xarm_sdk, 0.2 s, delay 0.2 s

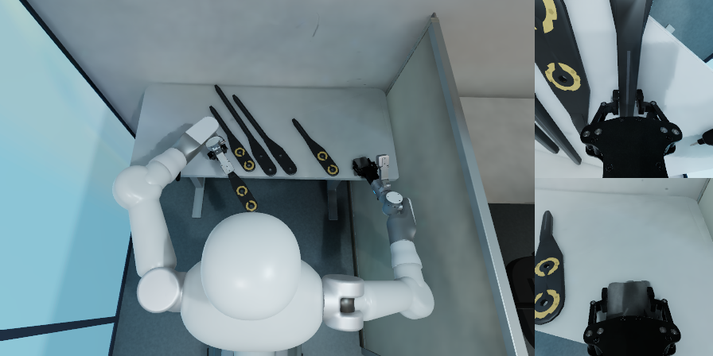R 570 -435 24, 87 24 -43, 26 -97 -1, 58. L 573 197 17, 13 -4 -99, -57 82 -11, 24. Camera -4 -19 1202, 38 0 -93, 5 -100 2
right.set_servo_cartesian([569.8, -434.8, 24.4, -178.1, -64.8, 13.3])
right.set_gripper_position(705)
left.set_servo_cartesian([572.9, 197.4, 17.1, -173.7, 4.7, -144.6])
left.set_gripper_position(294)

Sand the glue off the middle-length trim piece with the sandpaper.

right.set_servo_cartesian([546.4, -382.2, 52.1, -179.2, -65.4, 18.2])
right.set_gripper_position(482)
left.set_servo_cartesian([573.1, 197.6, 17.1, -173.8, 4.8, -144.6])
left.set_gripper_position(128)
